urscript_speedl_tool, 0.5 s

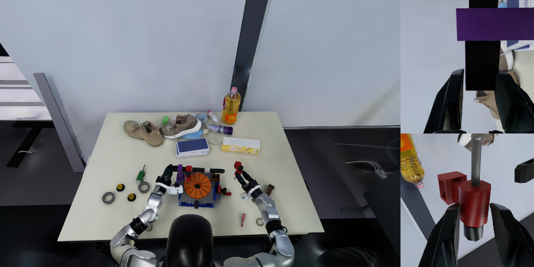R 208 820 481, -49 4 87, -86 -21 -47, 27. L -108 827 501, 30 1 95, -1 100 0, 26. Camera 987, 2 75 66, 100 -3 0

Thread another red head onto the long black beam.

speedl(in_tool([0.016, 0.064, -0.031, -0.06, 0.02, -0.22]), a=5) # right
rq_move(255) # right
speedl(in_tool([0.000, 0.000, 0.000, 0.00, 0.00, 0.00]), a=5) # left
rq_move(255) # left
